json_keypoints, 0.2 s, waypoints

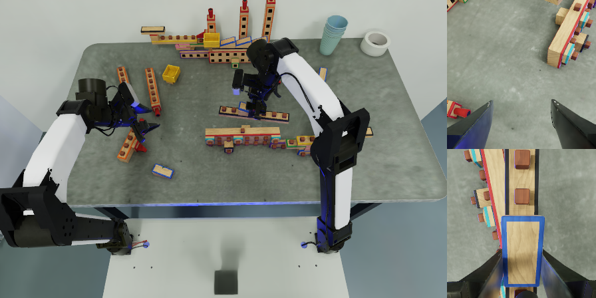R 375 -90 157, 2 23 -97, 98 -17 -2, 31. L 334 212 179, 43 -59 -69, -86 -49 -12, 53. Camera -125 -9 823, 48 1 -88, -1 -100 -1
{"right": {"points": [372.6, -118.1, 273.7, 349.9, -85.8, 157.5, 400.2, -94.7, 156.4]}, "left": {"points": [282.6, 282.8, 261.5, 302.0, 194.1, 174.9, 365.4, 230.0, 183.4]}}

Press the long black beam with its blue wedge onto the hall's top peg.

{"right": {"points": [365.4, -103.8, 257.3, 355.8, -72.4, 141.4, 375.7, -73.2, 141.2]}, "left": {"points": [282.6, 282.7, 261.5, 301.9, 194.1, 174.8, 365.5, 230.1, 183.3]}}
